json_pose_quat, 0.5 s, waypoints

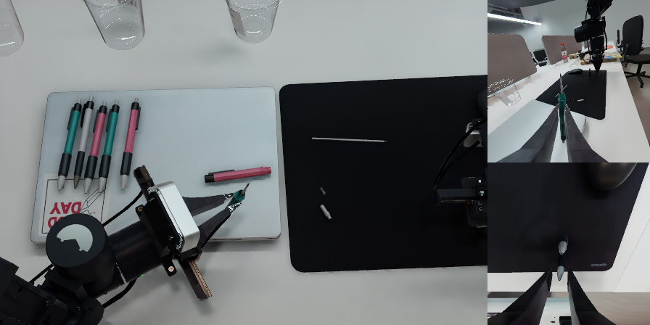R 302 -288 49, -2 -1 -100, 0 -100 1, 24. L 308 35 104, 48 -88 -4, -87 -46 -19, 9. Camera -3 4 849, 44 1 -90, -1 -100 -2
{"right": {"position": [0.302, -0.288, 0.049], "rotation": [0.004, 1.000, -0.002, -0.010], "gripper": 0.024}, "left": {"position": [0.308, 0.035, 0.104], "rotation": [0.296, 0.583, -0.427, 0.625], "gripper": 0.009}}

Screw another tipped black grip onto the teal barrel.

{"right": {"position": [0.304, -0.289, 0.028], "rotation": [0.004, 1.000, -0.004, -0.005], "gripper": 0.025}, "left": {"gripper": 0.000}}
